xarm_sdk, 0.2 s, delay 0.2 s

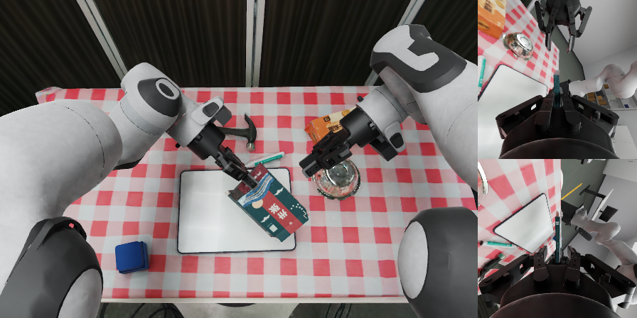R 473 -165 199, -47 76 -45, -65 5 76, 46. L 449 -38 178, -53 -71 -45, -61 -5 79, 7. Camera 194 -18 897, 39 1 -92, -1 -100 -1
right.set_servo_cartesian([473.5, -165.3, 198.7, 120.6, 27.9, -132.8])
right.set_gripper_position(455)
left.set_servo_cartesian([448.6, -38.2, 178.2, 119.8, -24.1, -50.0])
left.set_gripper_position(74)

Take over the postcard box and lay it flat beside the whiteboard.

right.set_servo_cartesian([469.5, -170.6, 202.8, 120.6, 27.2, -132.7])
right.set_gripper_position(457)
left.set_servo_cartesian([461.0, -46.5, 185.4, 120.6, -27.0, -57.8])
left.set_gripper_position(0)
